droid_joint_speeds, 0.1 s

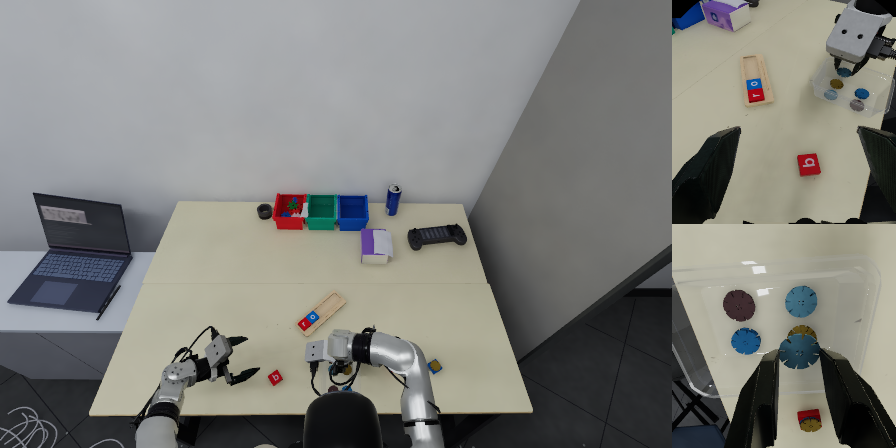R joints -107 -19 96 14 72 68 28, 269 -4 66, 1 0 -100, 100 -8 1, 28. L joints -57 102 -84 7 -85 -22 -60, 269 226 164, 43 -80 -42, -88 -48 2, 83. Camera -48 17 1029, 65 -2 -76, -3 -100 0

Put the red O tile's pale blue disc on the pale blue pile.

[0.11, 0.31, 0.02, 0.37, -0.05, -0.05, 0.00, 0.73, 0.00, 0.00, 0.00, 0.00, 0.00, 0.00, 0.00, 0.00]
